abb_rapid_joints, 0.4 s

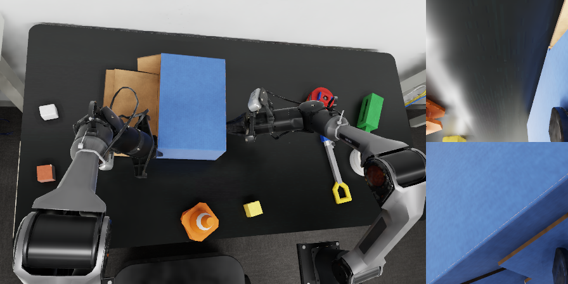R joints 9 126 -68 78 56 -92, 377 -65 77, 6 84 -54, 68 -42 -59, 0. L joints -9 114 -63 -45 53 -63, 325 120 72, -7 -53 -84, 99 -14 0, 3. Camera 163 197 850, 22 -27 -94, -12 -96 25
T_ROB_R: MoveAbsJ [9.2,125.9,-67.6,78.4,56.2,-92.0], vmax, fine, tool0;
T_ROB_R: g_MoveTo 0.0;
T_ROB_L: MoveAbsJ [-9.3,114.1,-63.4,-45.3,53.2,-62.7], vmax, fine, tool0;
T_ROB_L: g_MoveTo 2.7;

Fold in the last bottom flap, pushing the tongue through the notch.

T_ROB_R: MoveAbsJ [12.6,125.9,-68.0,80.8,53.7,-90.9], vmax, fine, tool0;
T_ROB_L: MoveAbsJ [-10.3,114.1,-63.5,-46.3,52.4,-61.6], vmax, fine, tool0;
T_ROB_L: g_MoveTo 0.0;
